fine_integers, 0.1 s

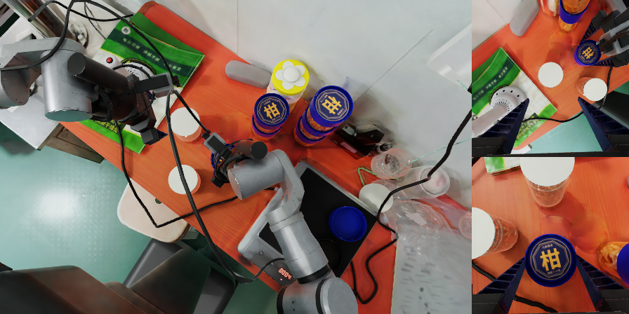R 406 42 54, 8 45 -89, 98 -17 0, 94. L 393 231 197, 27 -21 -94, -62 -79 0, 103. Camera 293 -59 885, 16 10 -98, 52 -85 0
40580,4186,5446,-21413,-17937,-5091,9428,39301,23145,19680,28251,-9755,4934,10260

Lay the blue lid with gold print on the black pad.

40680,3813,6850,-21410,-17930,-5134,5306,39286,23143,19671,28259,-9759,4948,10314
